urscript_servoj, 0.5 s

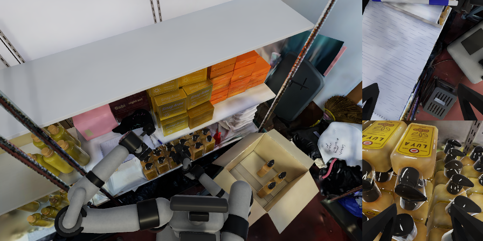R joints 7 20 -48 -123 1 36 14, 419 107 248, 76 51 -39, 59 -80 11, 64. L joints -90 98 -54 -141 75 82 -25, 277 263 552, 28 1 -96, -61 -77 -19, 89. Camera -130 47 1441, 54 3 -84, 5 -100 0
servoj([0.1308, 0.3555, -0.8425, -2.1524, 0.0134, 0.6228, 0.2414]) # right
rq_move(74) # right
servoj([-1.5730, 1.7018, -0.9449, -2.4562, 1.3068, 1.4229, -0.4339]) # left
rq_move(2) # left

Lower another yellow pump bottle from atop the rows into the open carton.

servoj([0.2978, 0.2144, -0.8295, -2.0960, -0.0787, 0.5345, 0.2772]) # right
rq_move(72) # right
